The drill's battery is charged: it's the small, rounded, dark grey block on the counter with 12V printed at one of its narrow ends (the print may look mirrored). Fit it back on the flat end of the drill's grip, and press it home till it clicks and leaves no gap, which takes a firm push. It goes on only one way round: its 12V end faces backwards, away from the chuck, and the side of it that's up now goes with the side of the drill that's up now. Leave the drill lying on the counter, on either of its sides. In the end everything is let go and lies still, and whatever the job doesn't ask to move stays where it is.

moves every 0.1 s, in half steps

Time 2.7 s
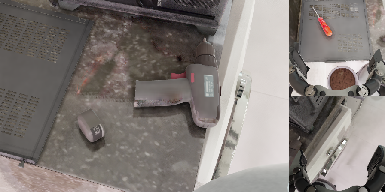C561 R591645379477556579596501527121e649657284 L427640331522557579596501473121e441648222

R483510484495494498485 L523512501495512507500
R465522469490488494485 L548522501487524514500
R456524460489484492475e530470513 L562528501483530516494e454442482
R459524461489484492483e536462517 L560528502484530517494e448430480
R465522464490486490475 L560534497481530519493
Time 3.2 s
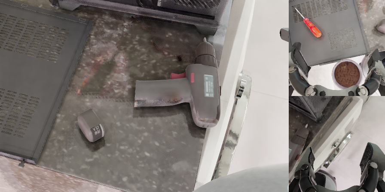C561 R583651371472565571593499537090e653653287 L439645331530568567588508453115e433639221

R460524463489486492483 L561532499483530518500
R457522462489486492475e515472524 L559530500484530517495e452430512
R456522460489484492483e518466529 L560528502484530517500e449416519
R462522464491484491475 L558532498481530519494
R460524463489486492483 L558532498482530517500
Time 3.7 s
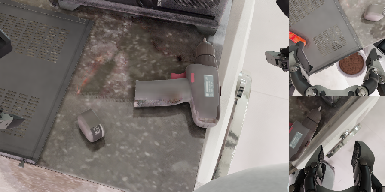C561 R573658361469574560588498548052e654648292 L454652332534581548571512431108e422621227

R456524460487486493475e498480530 L559528500484530517495
R454522461488484495483e500472534 L557528501484530517500
R463522465491484491475 L556528499483530518495
R461522466489486492483 L554528498484528520500
R457522462488486495475 L551530498484530520494
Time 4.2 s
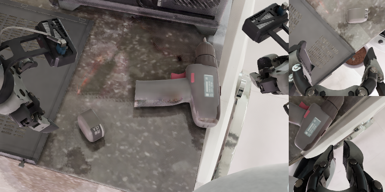C561 R562664351466581547580499559013e652644300 L470658333532590529549510413101e416591244

R458522464490486494483 L549534494482530521500
R475514479493490495493e498470530 L545532494483526518494
R490504494e509468520 L544526497485524515500
R504498507 L534520500489520513500
R504500503 L520512499495510507500e518488538
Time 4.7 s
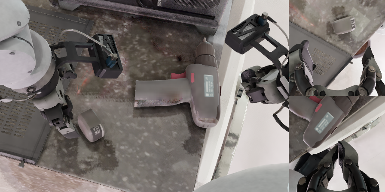C561 R558666347466584542577500564000e652639305 L480664333523596512530505405095e425568267

L515510499496508505500e512496527
Re515468510 L517510498494510506500
Re517462511 L518510499494510506500
R506498506 L516508500496508505500
L513506500496506502500
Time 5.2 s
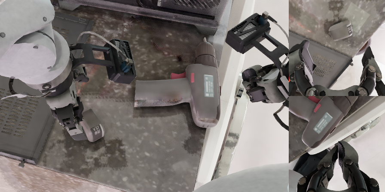C561 R558666347466584542577499564000e653635307 L484666333520598507523502403095e429566273

L512504501496506502500
Re514468509 L509506500497504504500
Re515464510 L511506499497504504500
R507498505 L511506499496506502500
R503500501 L507504501
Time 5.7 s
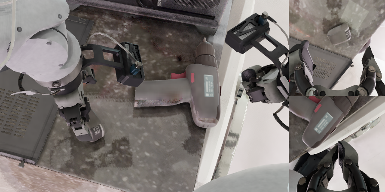C561 R558666347466584542577499564000e654632308 L486667333518598504519501402095e432565277

L503502501
hold
hold
hold
hold
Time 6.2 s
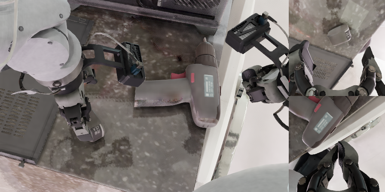C561 R558666347466584542577499564000e655631308 L487667333518598504518500402095e432565278

hold
hold
L501508497500484500500
L502514492500466500500
L500520484498462501500
L501518486498462501500
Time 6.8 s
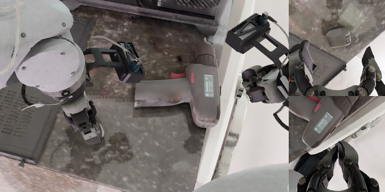C561 R558666347466584542577499564000e655630308 L487670332516598508540501408095e432566278

Re506480506 L501528488500466500500
Re507476505 L500540487499470498500
R502498504 L501554488497482499500
L500562491
L499540494498500501460
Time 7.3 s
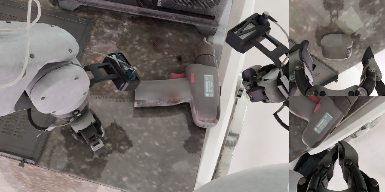C561 R558666347466584542577499564000e656628309 L487681330515598511555501417088e432569281

L497516495498500501460
L498502501500500500460
L500502500500500500460
L500500500500500500460
L499500498500500500460
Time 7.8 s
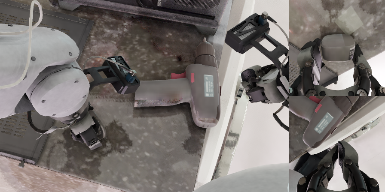C561 R558666347466584542577499564000e655628309 L487682330515598511555501417057e432570282

L499500498500500500460
R496528497 L503482510500510500490
R489556497 L509466520500518500490
R486570491499498498500 L512470539502526499490
R484566491 L517486543502532499490e516504525
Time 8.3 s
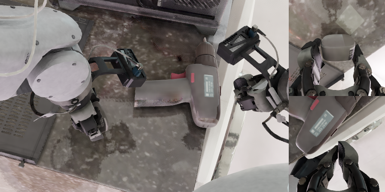C561 R556676347466583543577498564000e655631308 L489678334517598507541499409057e434568284

R480550493 L517496543502532499490
R477536494498498501500 L519498540502532499490
R483516498 L517498541502532499490
R494506497 L517498541502532499490
L517500541502530499490
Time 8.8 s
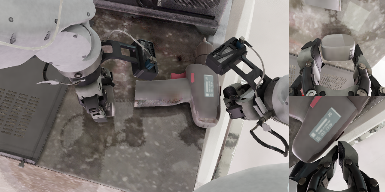C561 R553681347465584542577499564000e652635308 L493678343519598502513500401057e440570292

L517500536502526499490
L512500527502518499490
L512504518502512499490
L511508512500508500490
L511508508500506500490
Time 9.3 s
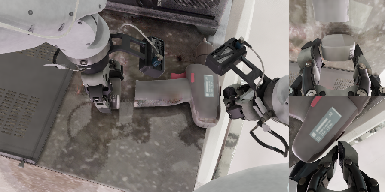C561 R553682347465584542576499564000e652635308 L496679348520598500499500400057e444573297

L508506507502506499490
Re497512495 L508506507
Re497512495 L508504507500504500490
L508504507500506500490
L508504507
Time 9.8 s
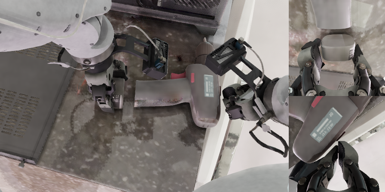C561 R553682347465584542576499565000e652636307 L498681349520598499495500400057e445574299

L506502503
L504498503
L502496504
L502498504
L504498503
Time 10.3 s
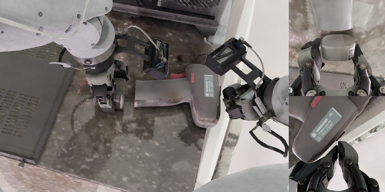C561 R553682347465584542576499565000e652636307 L498682350520598499495500400057e445575299

L503498501
hold
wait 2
R497500499 L507500505500502500490
L514502509502506499490
R496500500 L520502503
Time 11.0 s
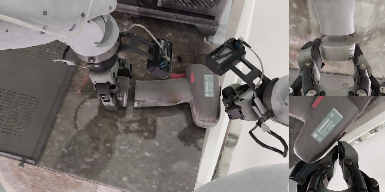C561 R552681347465584542576499565000e652636307 L500681351520598500492501400057e446575300

L520502499
L514502497
R497500499 L517498498
R495500498500498500500 L520496496500500496490
R495500498 L522496495
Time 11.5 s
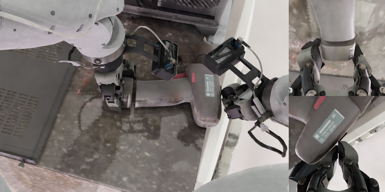C561 R552681347465584542576499565000e651636308 L502682351519598500492501400057e448575301

R494500497 L528494494499502494490
R493498495499496503500 L536492492498502492490
R490498494 L538492491495502491490
R490498494 L538494491495502491490
R489498492 L539492493495502491490
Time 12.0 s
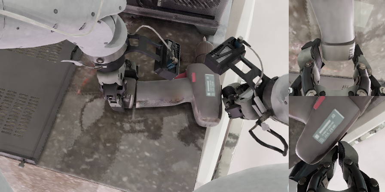C561 R552681347465584542576499565000e652636307 L503682350520598498492500400057e449575302

R486498491 L543492491494502489490e519494510
R486498491 L544492490494502489490e518492508
R485498490502494504500e495512496 L543492488497502490490
R484498491502494504500e495512496 L545490487499502489490
R483496489500494504500 L547490486501504488490
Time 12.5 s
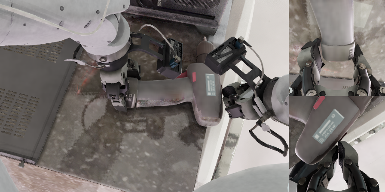C561 R553681347465583543576499565000e652637307 L504682350520598498493499400058e450574303

R482496487499494503500 L550490487502504487490
R481496485499494503500 L551488486501504486490
R500500500500500500500 L500500500500500500490
L500500500
R499500498 L504500500
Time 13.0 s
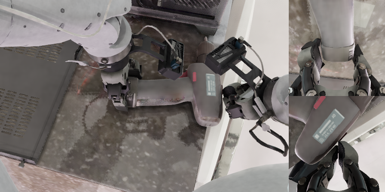C561 R553682347465584543576499565000e652637307 L504682351519598500492501400058e450574302

L505500497
R504498498 L503500496
R508496498 L498500496
R511496499 L494502497
R506498499 L493502499
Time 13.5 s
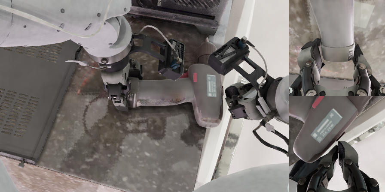C561 R554681347465584543576499565000e653637306 L505682351520598499492501400057e450574302

L495502498
L495502498
L495502498
L495502498
L495502498
L496500500
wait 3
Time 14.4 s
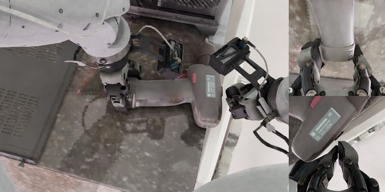C561 R554681347465583543576499565000e653636306 L504682350520598499492501400057e450573302

R504480500 L498500501502500499525
R509462500 L498500501502500499525
R511454503 L496472500500500500522
R511460503 L493446499500500500505
R508468502 L489440506
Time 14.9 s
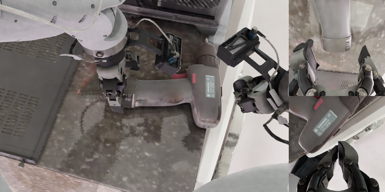C561 R556673346465584542576499565000e654633307 L503676350520598499492500400081e449570300

R504480503 L494464506
R504484503 L495472503
R504484500 L496470500
R503484501e505478509 L495468503
R503486501e505476509 L496476502
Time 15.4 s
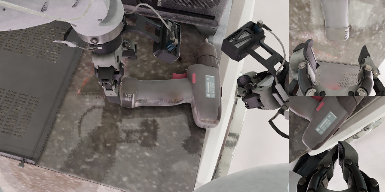C561 R557669346465584542576499565000e655631308 L501668351520598499492501400081e448566297

R505488504 L496482502
R504492503 L498484501
R503494501 L498486501
R502494499 L498488501
R500492500 L498490501
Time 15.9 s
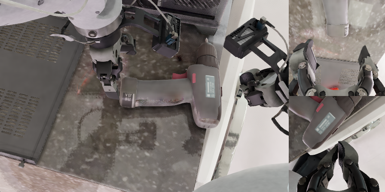C561 R557668346465583543576499565000e656629308 L501665351520598499492501400081e447564295

R500492500e503484505 L498488501e506486494
R501494502e504482507 L498490501e506484494
R504496503 L500494500
hold
L504500498
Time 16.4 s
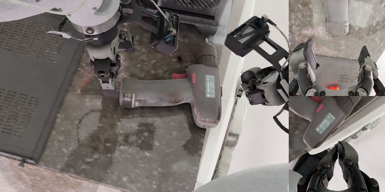C561 R557666346465583543576499565000e656626309 L500663351520598500493501400081e448563294

L504500498
L504500498
hold
hold
hold
hold
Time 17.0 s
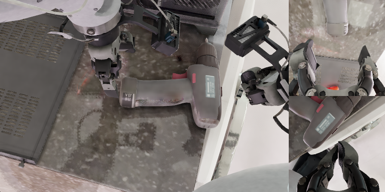C561 R557666347465583543576499565000e656626309 L500663351520598499492501400081e448563294

hold
hold
hold
hold
hold
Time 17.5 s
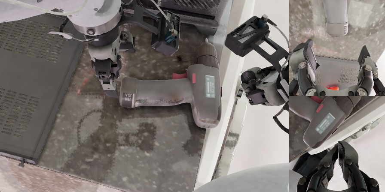C561 R557666347465583543576499565000e656626309 L500663351520598500492501400081e448563294

hold
hold
hold
hold
hold
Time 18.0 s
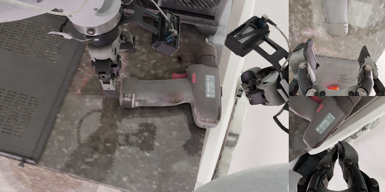C561 R557666347465583543576499565000e656626309 L500663351520598500492501400081e448563294

done
